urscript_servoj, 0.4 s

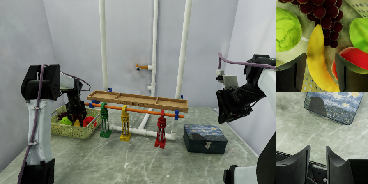R joints -21 48 65 -71 -24 -29, 181 -316 233, 65 19 -74, 29 -96 1, 25. L joints 5 118 90 -41 -6 -19, 443 364 51, 35 15 -92, 45 -90 2, 49. Camera -321 -11 520, 94 3 -35, 3 -100 0
servoj([-0.3625, 0.8385, 1.1275, -1.2450, -0.4198, -0.5135]) # right
rq_move(183) # right
servoj([0.0881, 2.0672, 1.5730, -0.7118, -0.1130, -0.3296]) # left
rq_move(114) # left

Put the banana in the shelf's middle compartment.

rq_move(182) # right
servoj([0.0989, 2.1378, 1.5727, -0.6943, -0.1254, -0.3356]) # left
rq_move(116) # left
